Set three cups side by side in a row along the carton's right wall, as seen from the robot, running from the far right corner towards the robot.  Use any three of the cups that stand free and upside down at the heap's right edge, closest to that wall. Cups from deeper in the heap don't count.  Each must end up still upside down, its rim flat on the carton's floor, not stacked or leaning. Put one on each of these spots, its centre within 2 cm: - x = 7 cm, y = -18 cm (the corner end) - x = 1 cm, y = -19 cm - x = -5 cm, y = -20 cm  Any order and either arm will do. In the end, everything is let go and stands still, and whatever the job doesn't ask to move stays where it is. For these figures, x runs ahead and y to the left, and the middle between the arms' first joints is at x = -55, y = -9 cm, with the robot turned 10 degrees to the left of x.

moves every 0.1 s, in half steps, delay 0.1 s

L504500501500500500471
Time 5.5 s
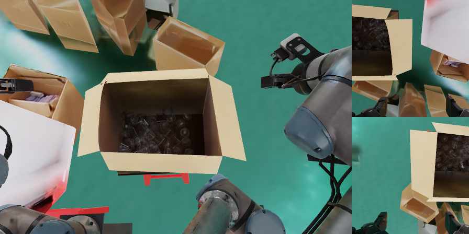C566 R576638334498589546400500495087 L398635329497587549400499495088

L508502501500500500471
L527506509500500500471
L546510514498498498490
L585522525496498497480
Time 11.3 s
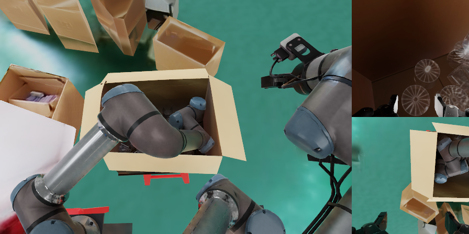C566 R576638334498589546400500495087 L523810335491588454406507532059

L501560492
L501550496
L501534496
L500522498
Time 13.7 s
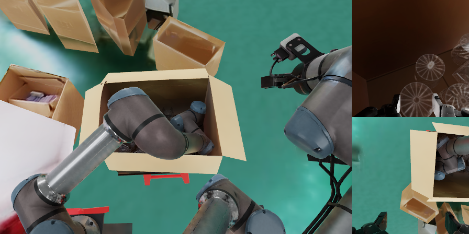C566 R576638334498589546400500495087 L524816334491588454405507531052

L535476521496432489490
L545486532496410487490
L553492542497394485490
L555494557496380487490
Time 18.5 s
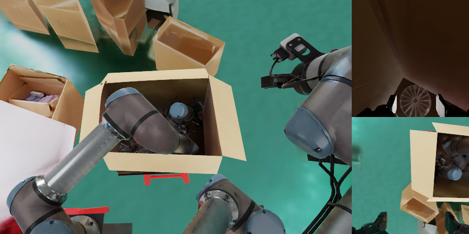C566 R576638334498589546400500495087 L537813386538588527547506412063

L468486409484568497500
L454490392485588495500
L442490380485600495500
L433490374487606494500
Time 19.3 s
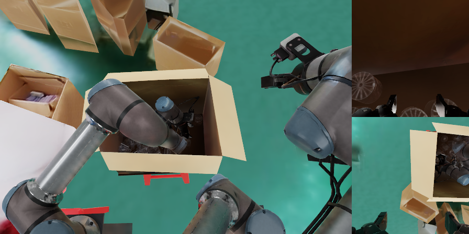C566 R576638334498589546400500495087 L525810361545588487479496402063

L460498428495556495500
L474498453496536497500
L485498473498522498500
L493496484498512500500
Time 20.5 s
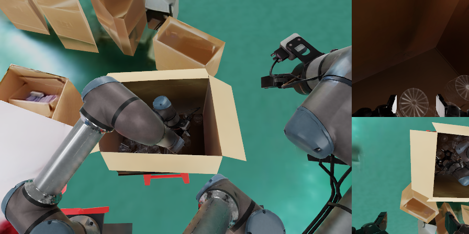C566 R576638334498589546400500495087 L519810351540587471452493413063

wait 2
L511502496
L519502493500502500500
L526516489
L528528483500500500500
L519546483
L513560486
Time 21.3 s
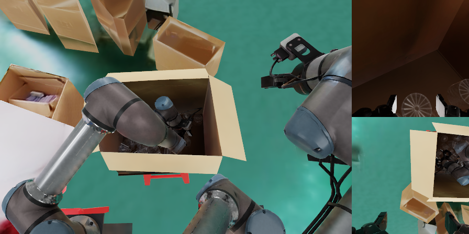C566 R576638334498589546400500495087 L522811350541587471451494413063

L506558489
L501554492
L499540494
L499528494
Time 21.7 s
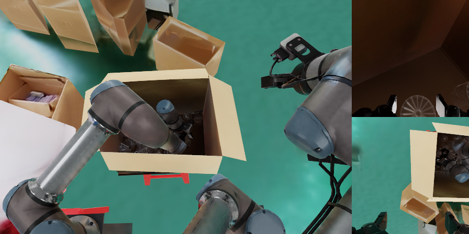C566 R576638334498589546400500495087 L523817349541587472452494413063

L499514496
L499506496
L499502496500500500460
L499500496500500500460
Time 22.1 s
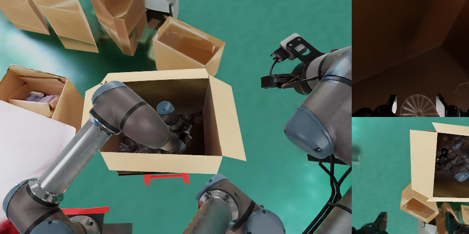C566 R576638334498589546400500495087 L524818349541587472452494412063

L499500496500500500460
L497500495
L499500496500500500460
L499502496500500500460
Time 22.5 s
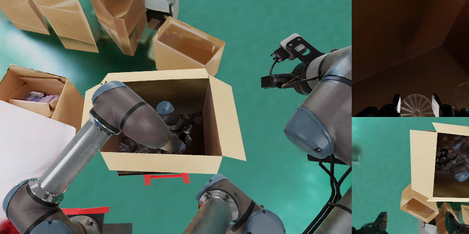C566 R576638334498589546400500495087 L523818349541587472452494412051

L499502496500500500460
L500502498500500500460
hold
hold
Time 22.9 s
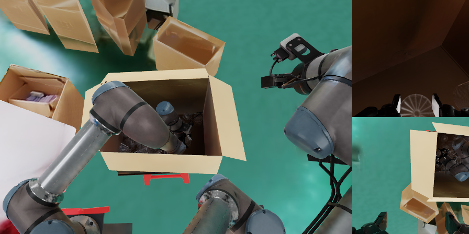C566 R576638334498589546400500495087 L523818349541587472452494412051

hold
L502488498498500502490
L505474495
L526464492490494500490
L550454491486488499490
L574466515490480498490
L592478541498474498490
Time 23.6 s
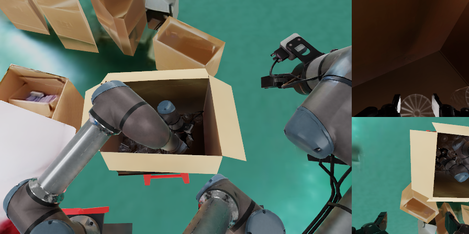C566 R576638334498589546400500495087 L526815347541586470454491412051

L588502554506472499490
L577524559510472502490
L553534544510478502490
L533536530506486501490
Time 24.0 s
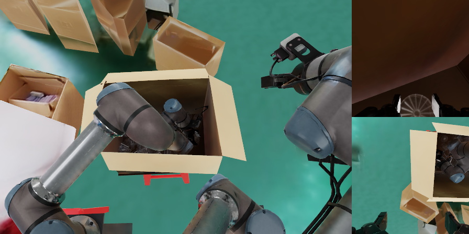C566 R576638334498589546400500495087 L537815353545586476465492407051

L517526517504492501490
L508518510
L503510505
L501506504
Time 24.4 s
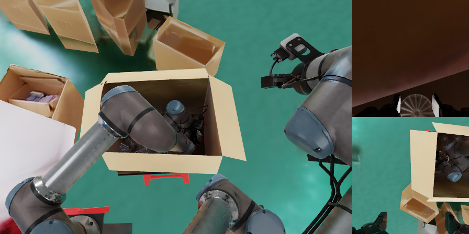C566 R576638334498589546400500495087 L539818355545587479468494405051

L502504502
hold
hold
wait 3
L498500500500500500514
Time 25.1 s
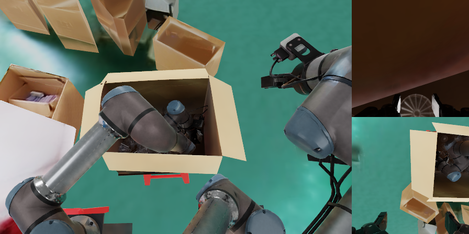C566 R576638334498589546400500495087 L539818356545587479468494405051

L498500500500500500512
L498500500500500500512
L498500500500500500512
L498500500500500500512
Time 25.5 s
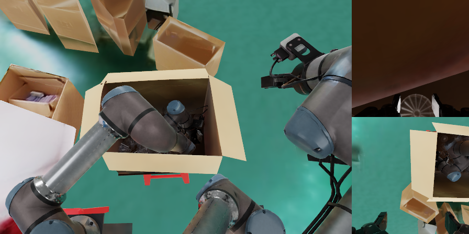C566 R576638334498589546400500495087 L539818356545587479468494405064

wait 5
L500484502
L502470502
L501448504
L499432506
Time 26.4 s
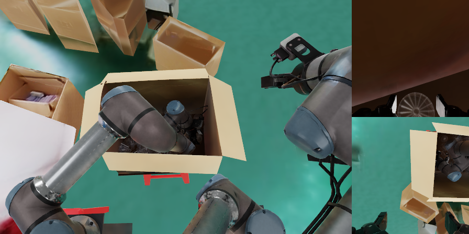C566 R576638334498589546400500495087 L539818356545587479468494405063

L480440511501498506500
L460454517500496510500
L432472528500494524500
L410484539500494535500
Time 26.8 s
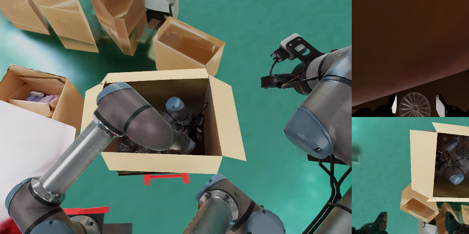C566 R576638334498589546400500495087 L537811357544588480469493405063

L398492545499496540500
L392496548500496545500
L405500540499498538500
L422500537500498533500
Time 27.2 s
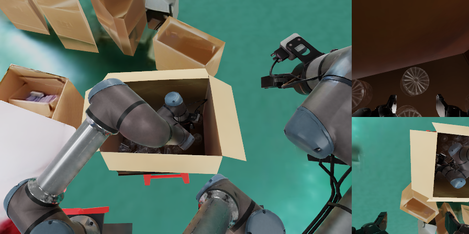C566 R576638334498589546400500495087 L525810361530593480473488405063

L449500525500498520500
L469498517500500512500
L486496512501500506500
L495496507
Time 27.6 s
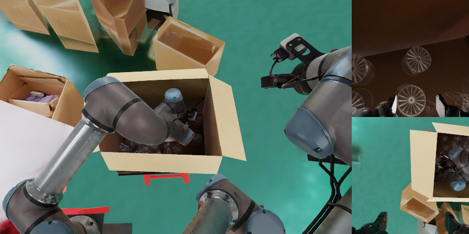C566 R576638334498589546400500495087 L517811364520596480475485404063

L499496506
L501496504
L501496504
L502496502
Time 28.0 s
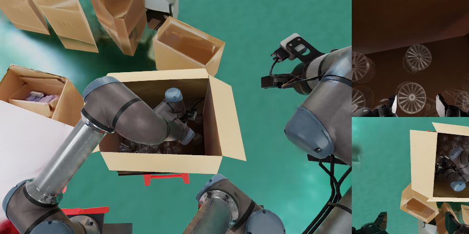C566 R576638334498589546400500495087 L517811365519596480475485404063

hold
hold
hold
hold
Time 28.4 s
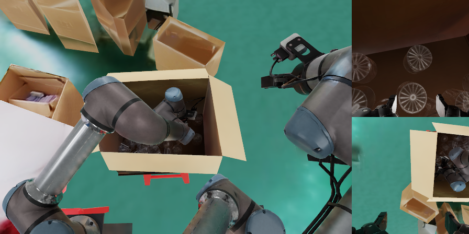C566 R576638334498589546400500495087 L517810365519596480475485404063

hold
L508502501
L515504505
L520518504
L521532498498500500500
L514550492
L510560490
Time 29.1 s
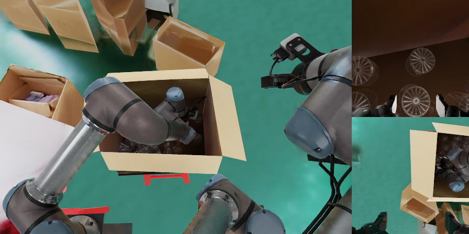C566 R576638334498589546400500495087 L519812366519596480475486404063

L506558491
L502552490
L499538492
L499526494
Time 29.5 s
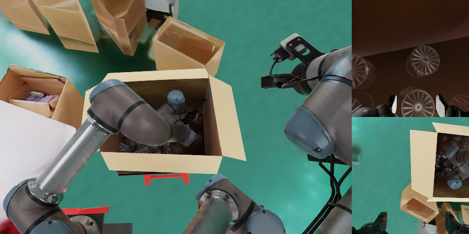C566 R576638334498589546400500495087 L520817365520596480475485404063

L499514494
L501506496
L501502496498502500460
L501500496498502500460
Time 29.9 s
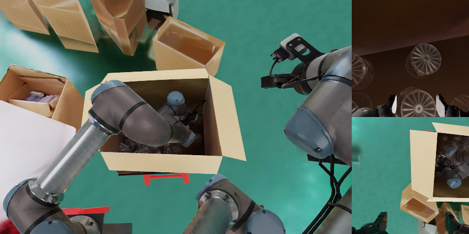C566 R576638334498589546400500495087 L520819365520596480475485404063

L501500496498502500460
hold
L500500498500500500460
L500500500500500500460
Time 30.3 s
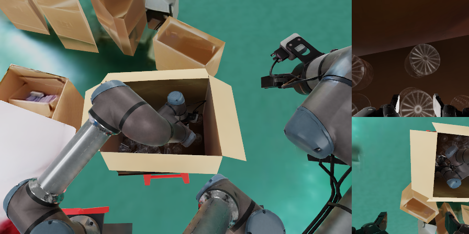C566 R576638334498589546400500495087 L520819364519596479474485405055

L500500500500500500460
L502486500500498500490
L504472501500496500490
L515462507500478498490
L528458511500460498490
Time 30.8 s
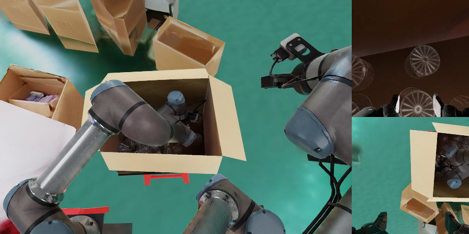C566 R576638334498589546400500495087 L520817365520596479475485404055

L538466525501434496490
L546476537501412496490
L546486549501392496490
L543492556500378498490
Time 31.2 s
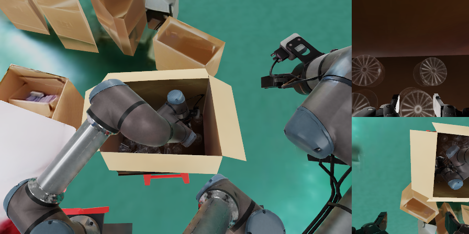C566 R576638334498589546400500495087 L524813367525596485498485401055

L546504547498378500490
L551512536498384502490
L549526521496404501490
L549538513498424502490
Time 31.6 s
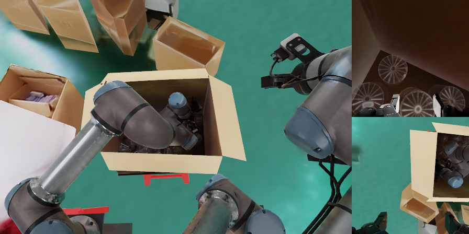C566 R576638334498589546400500495087 L530812373529596499545485412055

L534542504498450502490
L522542502498470502490
L512532500500484502490
L504524499500492502490
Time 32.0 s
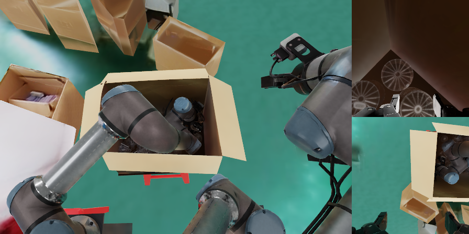C566 R576638334498589546400500495087 L535816375528596505565485426055

L502516498
L500510498
L498508498
L498506498
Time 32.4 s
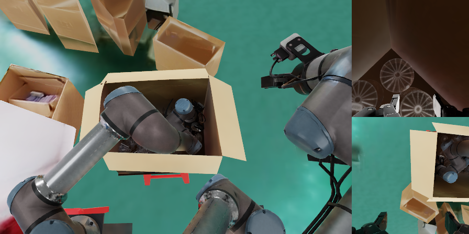C566 R576638334498589546400500495087 L535818375528596506567485428055

hold
hold
hold
hold
L500500500500500500514
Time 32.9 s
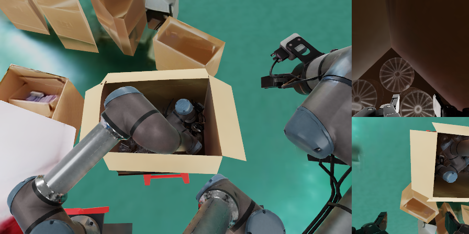C566 R576638334498589546400500495087 L535819375528596506567485428055

L500500500500500500509
L500500500500500500509
L498500500500500500509
L498500500500500500509
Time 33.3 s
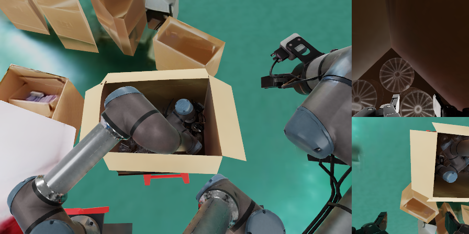C566 R576638334498589546400500495087 L535819375527596506568485428060

hold
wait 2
L498484502
L497468504
L493430505
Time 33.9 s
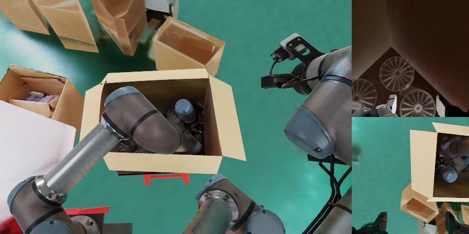C566 R576638334498589546400500495087 L535819374527596506568485428063

L487396504500500498500
L466360496502506498500
L443334488502512498500
L428326485502514500500
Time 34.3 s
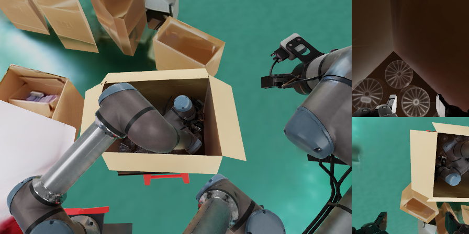C566 R576638334498589546400500495087 L533808375528596506567485427063

L416326483501514504500
L429354485501510504500
L445380488501506504500
L467420492
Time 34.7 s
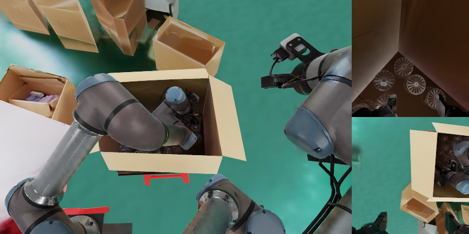C566 R576638334498589546400500495087 L524788373527596505563486424063

L480450496
L490472498
L496486501
L498492502
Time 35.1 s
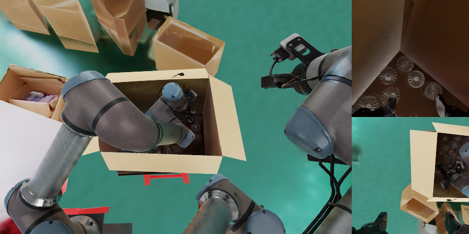C566 R576638334498589546400500495087 L521781372526596505563487423063

L500496502
hold
hold
hold
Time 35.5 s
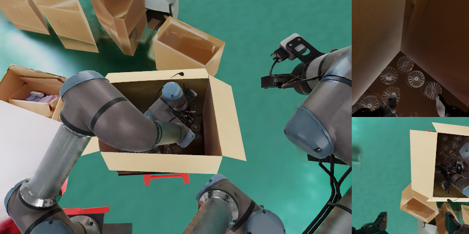C566 R576638334498589546400500495087 L521780372526596505563487423063

hold
hold
hold
hold
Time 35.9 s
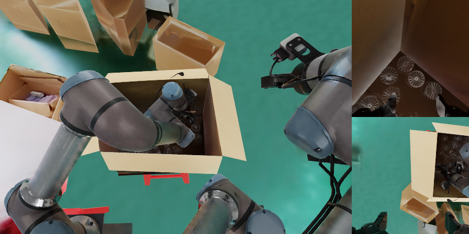C566 R576638334498589546400500495087 L521780372526596505563487423063

hold
hold
hold
hold
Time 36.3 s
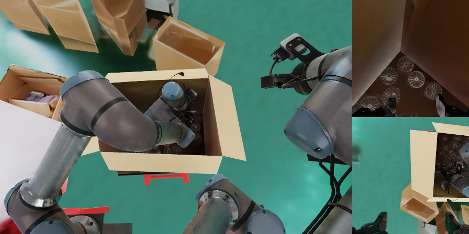C566 R576638334498589546400500495087 L521780372526596506563487423063

hold
hold
hold
hold
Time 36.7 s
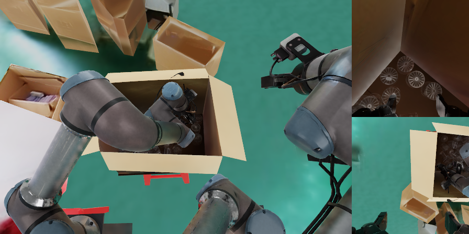C566 R576638334498589546400500495087 L521780372526596505563487423063

done
